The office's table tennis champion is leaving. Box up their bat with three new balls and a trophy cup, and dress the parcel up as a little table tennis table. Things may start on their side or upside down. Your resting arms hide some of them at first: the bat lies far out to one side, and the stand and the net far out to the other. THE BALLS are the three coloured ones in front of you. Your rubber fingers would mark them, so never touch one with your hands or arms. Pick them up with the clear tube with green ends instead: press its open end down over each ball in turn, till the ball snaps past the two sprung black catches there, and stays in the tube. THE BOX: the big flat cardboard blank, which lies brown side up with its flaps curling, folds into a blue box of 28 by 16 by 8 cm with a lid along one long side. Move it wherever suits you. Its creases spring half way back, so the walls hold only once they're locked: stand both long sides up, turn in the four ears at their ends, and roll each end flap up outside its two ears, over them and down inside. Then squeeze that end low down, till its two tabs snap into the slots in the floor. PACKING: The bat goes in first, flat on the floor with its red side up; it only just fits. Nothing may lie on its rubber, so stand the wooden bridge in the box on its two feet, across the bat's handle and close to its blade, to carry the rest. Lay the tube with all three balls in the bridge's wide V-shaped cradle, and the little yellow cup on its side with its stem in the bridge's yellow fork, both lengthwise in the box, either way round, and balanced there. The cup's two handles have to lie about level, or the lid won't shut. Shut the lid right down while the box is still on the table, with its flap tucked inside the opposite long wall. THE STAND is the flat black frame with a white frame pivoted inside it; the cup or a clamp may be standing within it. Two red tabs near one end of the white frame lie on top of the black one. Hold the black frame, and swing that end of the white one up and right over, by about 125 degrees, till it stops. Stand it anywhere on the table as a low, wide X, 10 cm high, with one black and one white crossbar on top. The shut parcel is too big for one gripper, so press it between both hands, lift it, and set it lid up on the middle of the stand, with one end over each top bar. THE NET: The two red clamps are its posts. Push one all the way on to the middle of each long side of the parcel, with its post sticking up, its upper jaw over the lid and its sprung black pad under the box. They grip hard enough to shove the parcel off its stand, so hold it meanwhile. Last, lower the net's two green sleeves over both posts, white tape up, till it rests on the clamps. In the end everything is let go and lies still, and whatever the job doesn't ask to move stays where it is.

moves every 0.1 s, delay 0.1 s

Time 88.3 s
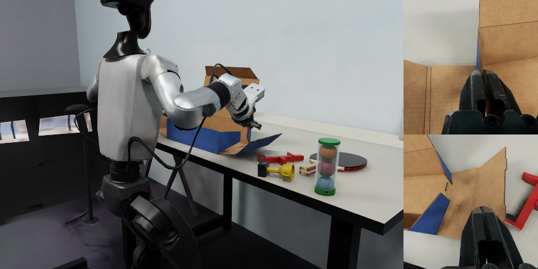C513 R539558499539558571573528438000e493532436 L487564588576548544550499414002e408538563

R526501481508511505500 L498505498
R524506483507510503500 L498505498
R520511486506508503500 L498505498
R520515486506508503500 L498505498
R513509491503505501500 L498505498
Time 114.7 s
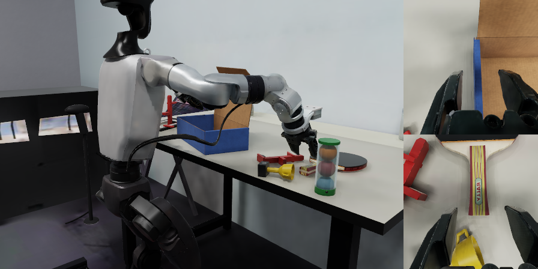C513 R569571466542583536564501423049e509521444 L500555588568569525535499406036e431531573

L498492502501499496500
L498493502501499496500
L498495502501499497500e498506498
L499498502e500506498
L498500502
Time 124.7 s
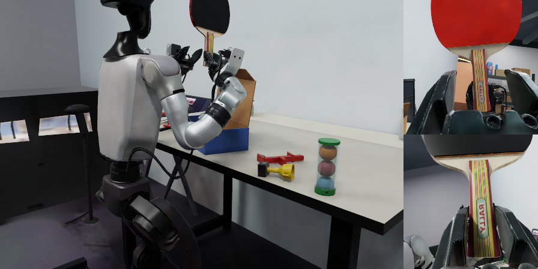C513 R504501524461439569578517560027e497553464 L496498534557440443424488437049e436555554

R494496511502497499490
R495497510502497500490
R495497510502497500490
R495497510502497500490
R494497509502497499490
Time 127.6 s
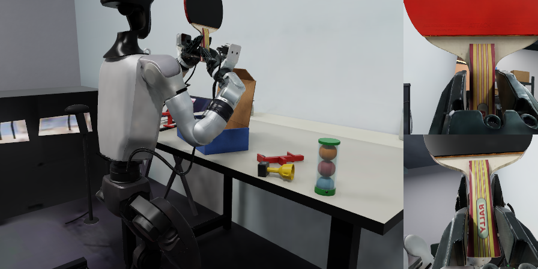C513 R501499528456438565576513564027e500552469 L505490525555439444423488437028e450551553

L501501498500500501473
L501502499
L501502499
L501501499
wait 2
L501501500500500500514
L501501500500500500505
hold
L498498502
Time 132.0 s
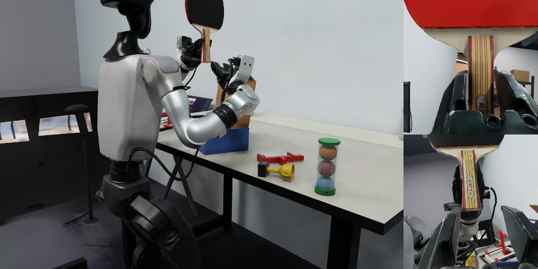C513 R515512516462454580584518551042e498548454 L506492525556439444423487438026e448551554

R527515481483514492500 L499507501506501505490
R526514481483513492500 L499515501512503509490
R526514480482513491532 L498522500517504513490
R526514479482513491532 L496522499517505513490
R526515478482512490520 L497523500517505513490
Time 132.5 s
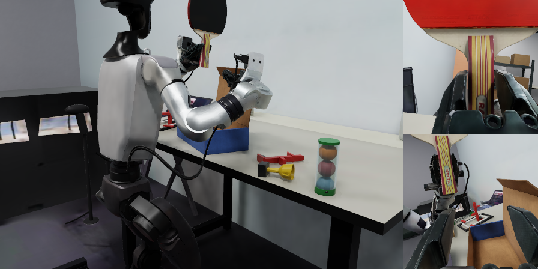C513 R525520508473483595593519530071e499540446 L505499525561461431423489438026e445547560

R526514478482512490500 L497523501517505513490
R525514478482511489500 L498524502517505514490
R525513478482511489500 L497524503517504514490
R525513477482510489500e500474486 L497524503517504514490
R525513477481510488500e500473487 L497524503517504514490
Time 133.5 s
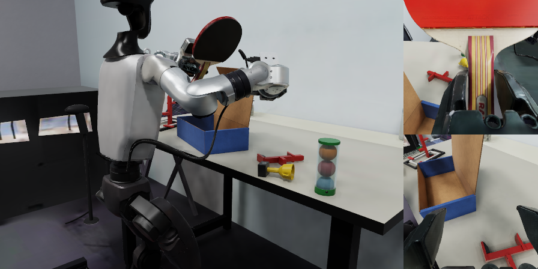C513 R543534493497535594600501502073e500524438 L502520526553528420418491443026e444528573

R503498495e499489496 L498526506518502514490
R502497496e498488496 L499527509518502515490
R502494498 L499527512519502514490
R502493499 L499528521519503513490
R502494498 L499529527519504511490
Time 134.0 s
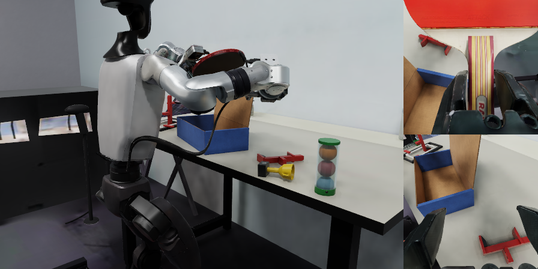C513 R543535492498537593600501502073e500522437 L500532529538559429416490447026e446520574

R502494498 L501528535518504509490
R501496499 L501526538516505506490
R501498499 L501521535513504504490
L501519536512504503490
Re499493498 L501518537513505502490
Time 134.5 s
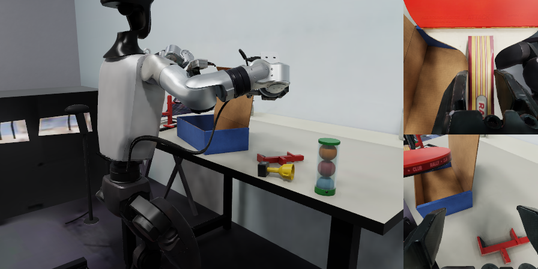C513 R544534491499536593600500501073e500521437 L499542541525575439412492453026e445516575

Re499492498 L502519542514505502490
L502512531510503501490
L502510529509503501490
L502508527508503501490
L502508527508503500490
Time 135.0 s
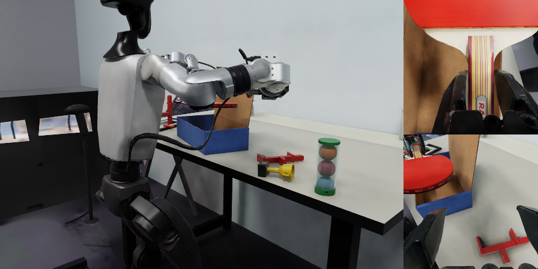C513 R543533491498536593600500502073e500520436 L499550554517584449409495459026e446515575

L503507524507502500490
L502504519506501500490e502492500
L502503516505501500490e502490500
L502501513
L502502511502500499490
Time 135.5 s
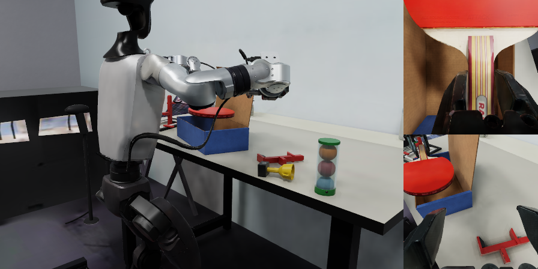C513 R543533491499536593600500502073e500520436 L499554561513589456407496464026e447513575

Re499493499 L503500511
Re499493499 L503500510503500499490
L503500511
L502499509e502492499
L503496507e501491500
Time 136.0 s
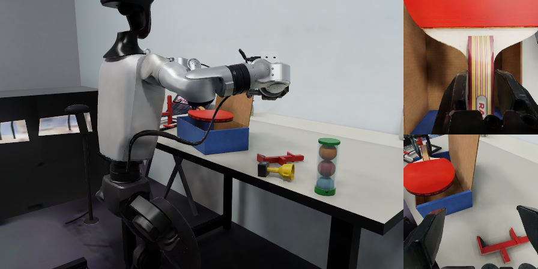C513 R543533491498536593600500502073e499518436 L499555564512590459406496465026e447513575

L502496503
L502496503
L503495503
L503494504
L503495502
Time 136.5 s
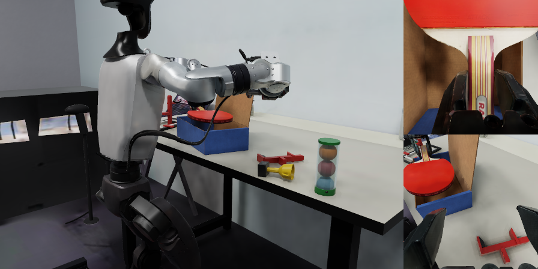C513 R543533491499536593600500502073e499518436 L499556565512590459406496465026e447512575

L503495502
L502497501
hold
hold
hold
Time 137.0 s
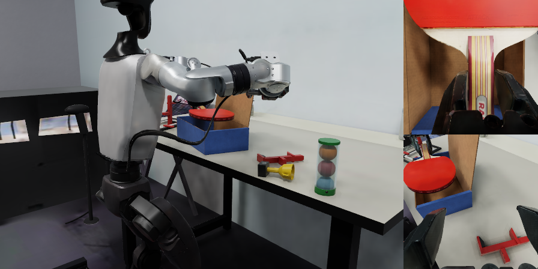C513 R543533491499536593600500502073e499518436 L500554565514590459407497464026e448512574

L506505506502500500490
L512509513504500500490
L510509512504500500490
L503506509503500500490
L499509504
L498516502
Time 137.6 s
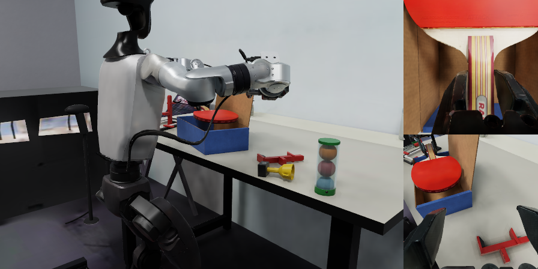C513 R543533491499536593600500502073e499518436 L503557568516591461407500463026e451513573

L498522502
L498524500e503505499
L499524500e504505498
L497524499
L499523499
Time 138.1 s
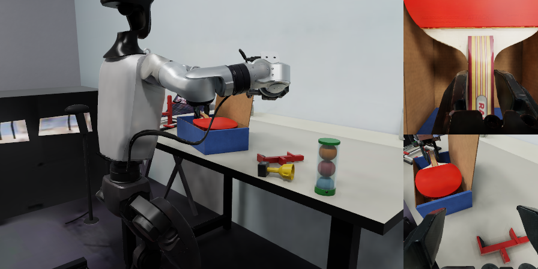C513 R543533491499536593600500502073e499518436 L503564569516591462407501463026e451516573

L498524499
L498524499499501501490
L498522501
L497516501
L497514501
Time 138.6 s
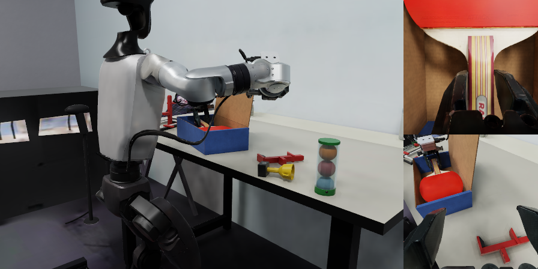C513 R543533491499536593600500502073e499518436 L503573569516590460407500463026e453520572

L497514500500501501490
L497515500
L497512500
L497512500
L497512500500501501490
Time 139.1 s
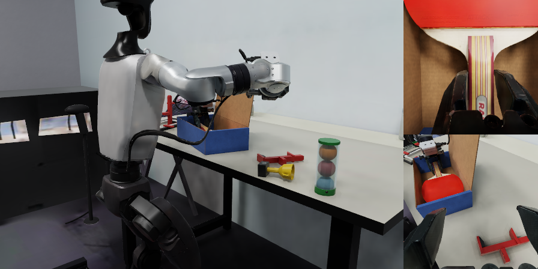C513 R543533491499536593600500502073e499518436 L503576569516590460407500463026e454522571

L496513499
L496510499
L496508499
L497506499500501501514
L496506499500501502514
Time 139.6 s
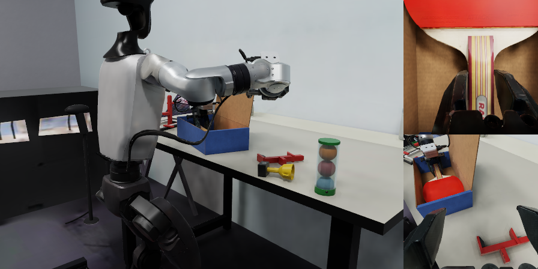C513 R543533491499536593600500502073e499518436 L503578569517590459407501463032e454523571

L497505499500501502512
L496506498
L496505499
L497504500
L498502501
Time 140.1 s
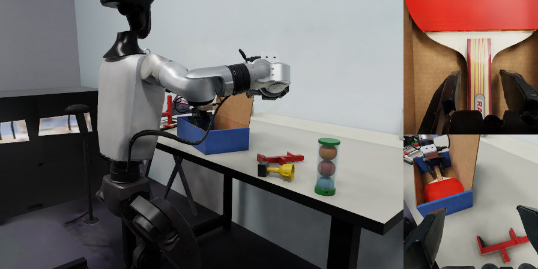C513 R544533491499536593600500502073e499518436 L503579569516590459407500464039e454524571

hold
hold
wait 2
L499483502
L498466504
L498452506
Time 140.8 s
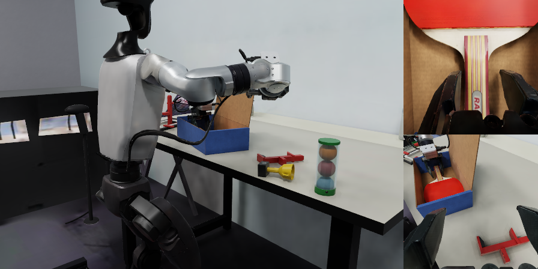C513 R544533491499536593600500502073e499518436 L501575571514591461407499463039e453521572

L500448504
L491452504
L482456504
L471469506501499500500
L467480506503499501500
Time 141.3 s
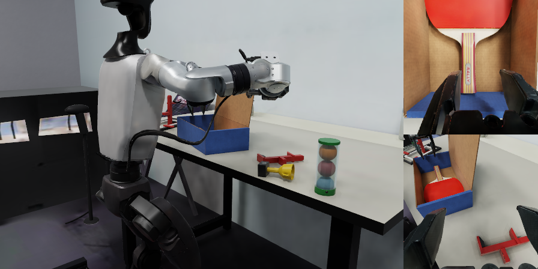C513 R544533491499536593600500502073e499518436 L493556575514591462408499462039e444511575

L464488507504499502500
L477492503503500501500
L476496506505499502530
L472498510507498502530
L464498516510497503518
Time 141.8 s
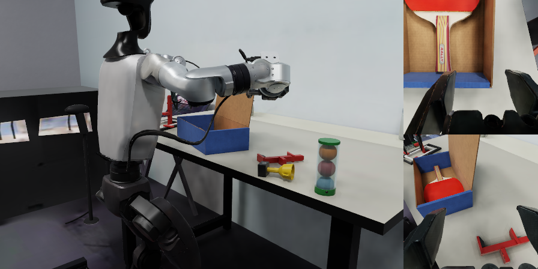C513 R544533491499536593600500502073e499518436 L479554578511594469409497459066e431506576

L476499510507499502500e481489496
L476502510507499504500
L471505511508497505500
L462507515510495506500
L474504511508497504500
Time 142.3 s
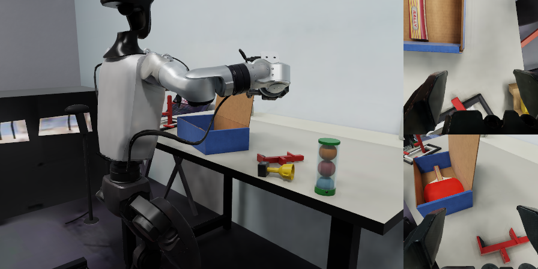C513 R544533491499536593600500502073e499518436 L465554584506598481411497455068e421503573

L475504511508498504500
L471505514510497505500
L462506517512496506500
L474506511509498505500
L474506511509498505500
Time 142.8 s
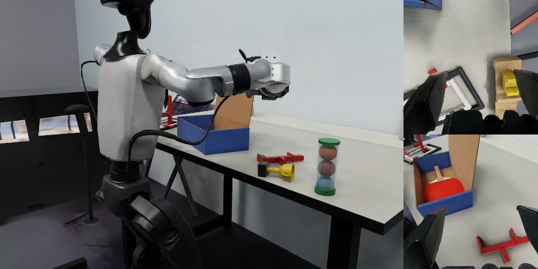C513 R544533491499536593600500502073e499518436 L453556589500600495413497451068e413502569

L470506513510497506500
L463507516511495507500
L473505512509497505500
L477505510508498504500
L480504509507499504500
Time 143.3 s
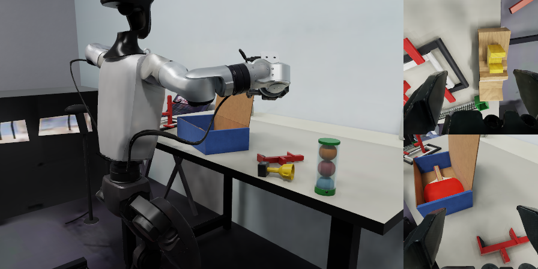C513 R544533491499536593600500502073e499518436 L441558594493599508415498447068e407501566

L479504508506498504500
L483503507505499503500
L485503506504498503500
L488503505503499502500
L489503504503499502500
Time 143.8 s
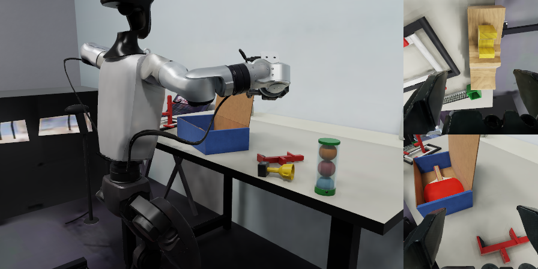C513 R544533491499536593600500502073e499518436 L436559597489598514416499445068e405501564

L489502504503499502500
L490502504503499502500
L490502504503499502500
L492502502
L494501501
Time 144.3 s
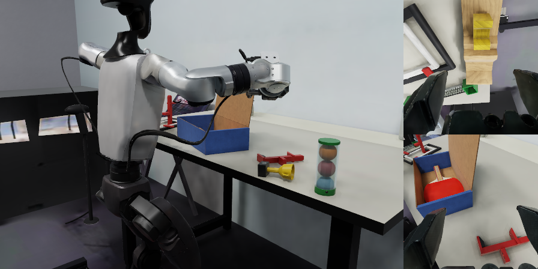C513 R544533491499536593600500502073e499518436 L433559598488598517417500444068e404500562

L497501501
L497501501
L497501501
L497501501
L498500501
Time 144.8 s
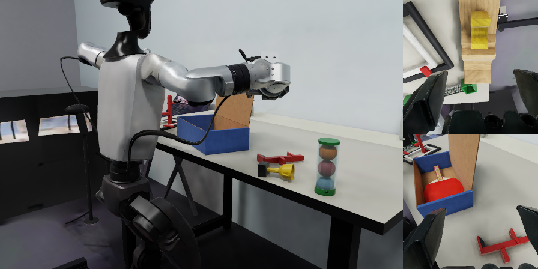C513 R544533491499536593600500502073e499518436 L432560598487598517417499444068e403500562

hold
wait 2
L499509502
L498518503500499500500
L498517502
L498516502
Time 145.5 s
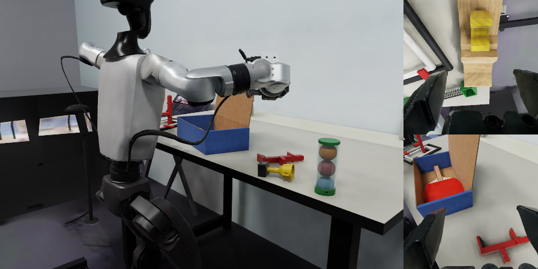C513 R544533491499536593600500502073e499518436 L432564599487598518417499444068e404501563

L498515502
L498517502499499500500
L498512502
L498510501499499500492
L498509500499499500492
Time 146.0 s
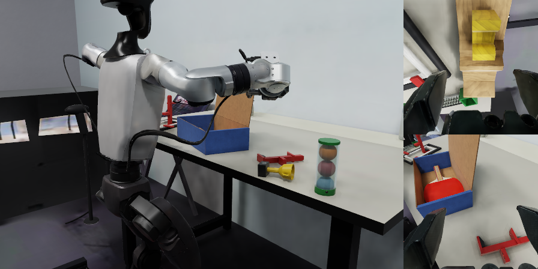C513 R544533491499536593600500502073e499518436 L431569600487598518417500444066e406502565

L499511499499499500494
L499510499
L499510500
L498508500
L499506499499499501460
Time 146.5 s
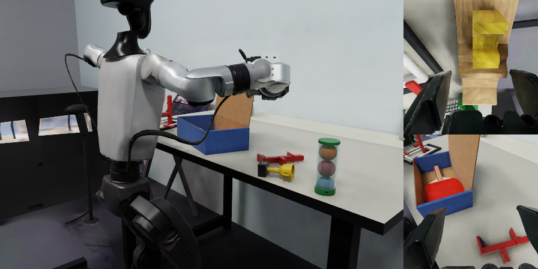C513 R544533491499536593600500502073e499518436 L431573601487598518418500443054e407502566

L499503499499499500460
L500502498499499500460
L500502498499499500460
L500502498499499500460
L500502498
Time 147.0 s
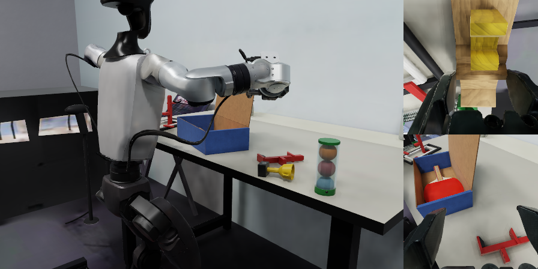C513 R544533491499536593600500502073e499518436 L431573601487598518418500443048e407502566

L500502498
L500502498
L500502498
L500502498
L500502498
L500502498
L500502498
L500502498
L500502498
L500502498
L500502498
L500502498
L500485498
L500468498
L510458505500505499490
L522458512501510498490
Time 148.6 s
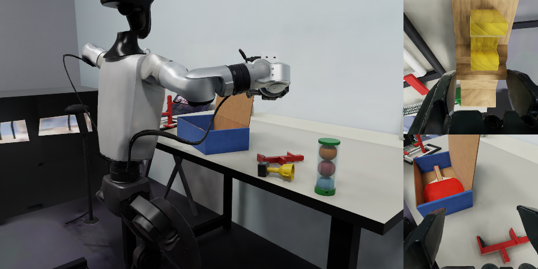C513 R544533491499536593600500502073e499518436 L431565601487598516419499442048e407502566

L530468518501514497490
L533474520501515496490
L533479520501514496490
L535479517502515495490
L538478513502517495490
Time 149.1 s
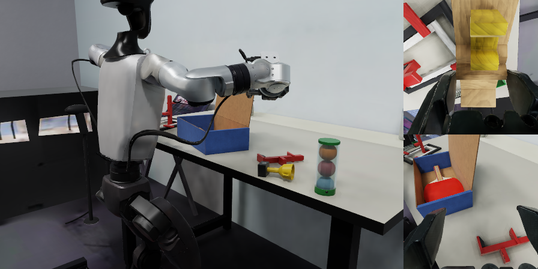C513 R544533491499536593600500502073e499518436 L444556608494598518408502461048e412502569

L528482509502514496490
L529482505502515496490
L531482503502517495490
L538480499502522494490
L537480497502522495490
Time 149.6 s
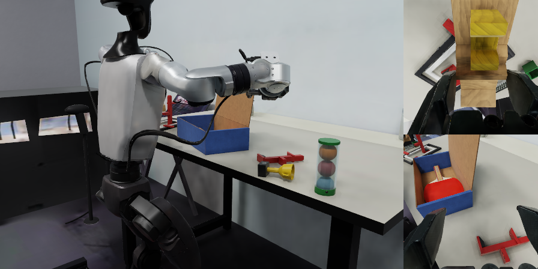C513 R544533491499536593600500502073e499518436 L460549609505598519401507489048e421502573

L535481492502522496490
L535482489503522496490
L532483484503522496490
L531484481503523496490
L530486477502523496490
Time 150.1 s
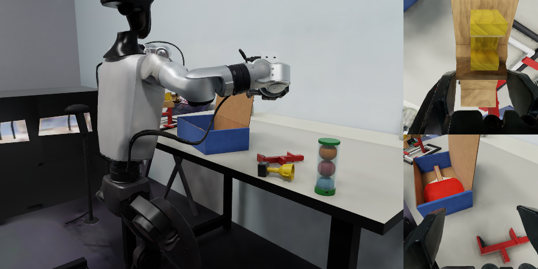C513 R544533491499536593600500502073e499518436 L473545602513598517403510521048e428502575

L530488475502524497490
L530490472503523497490
L529490471503523497490
L528492470503523498490
L528492469503524498490
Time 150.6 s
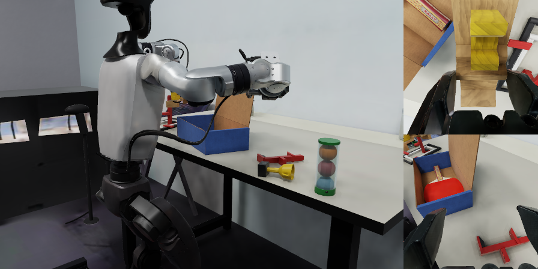C513 R544533491499536593600500502073e499518436 L484544590519597512416510553048e434501575

L527494468504524499490
L526496469504523499490
L526498469504523499490
L526498471504522499490
L525499474504521500490
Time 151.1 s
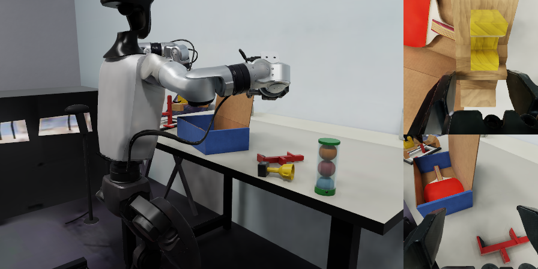C513 R544533491499536593600500502073e499518436 L493546577520598509436506576048e442501574

L523499479504518500490
L519498485504514500490
L513495492503508498490
L512495494503507498490
L512495495503507498490
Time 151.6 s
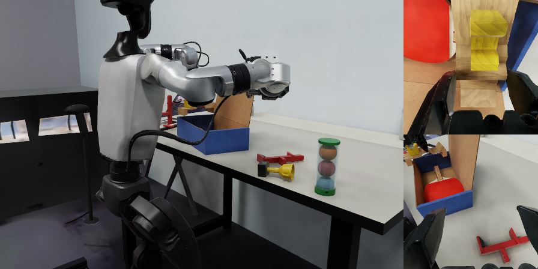C513 R544533491499536593600500502073e499518436 L500549570518598508452502588048e451503572

L512496494503507499490
L511495496502506498490
L510495496502506498490
L510495496502505498490
L509496496502505499490
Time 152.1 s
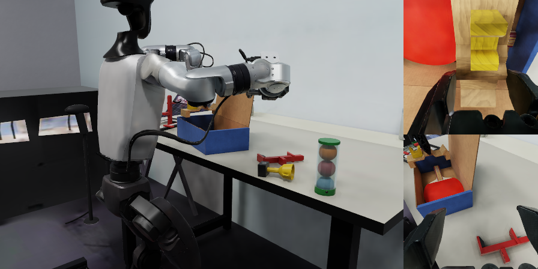C513 R544533491499536593600500502073e499518436 L503551567518598508460500591048e455503571

L509496496502505499490
L507495498502503498490
L505493500502502498490
L503493501
L503493500
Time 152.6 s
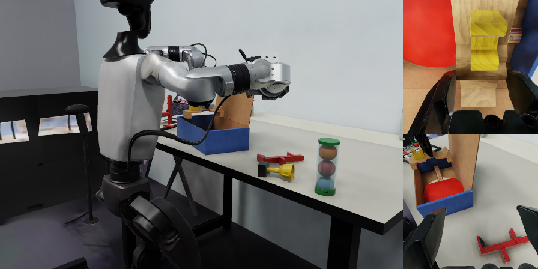C513 R544533491499536593600500502073e499518436 L504551566517598508462499592048e456504570

L503493500
L503493500
L503493500
L502495500
L501497501
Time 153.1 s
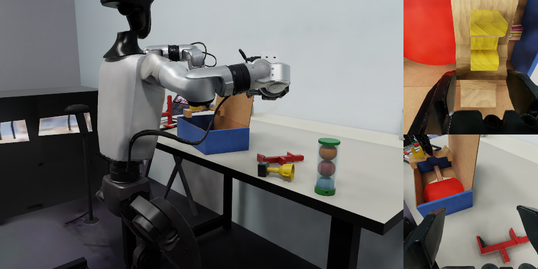C513 R544533491499536593600500502073e499518436 L505550566519598509463499593048e457503570

hold
hold
hold
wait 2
R505506495493498498500 L502508500499499498490
R509512489485497495500 L504517500499499496490
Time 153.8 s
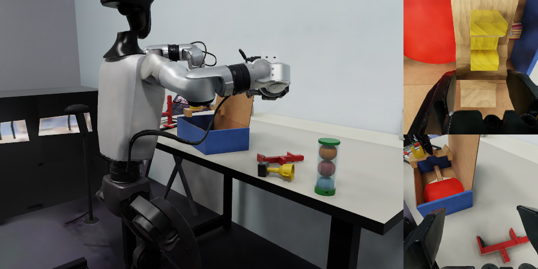C513 R544533491498537593600499502073e500517436 L505550566520598509463499593048e456504570

R514518483479496493500 L503524499499499496490
R514521481478496493500 L502525499
R514520481478496493500 L501525499
R512520480477497493500 L501525499
R511519480477497493500e506481508 L501526498
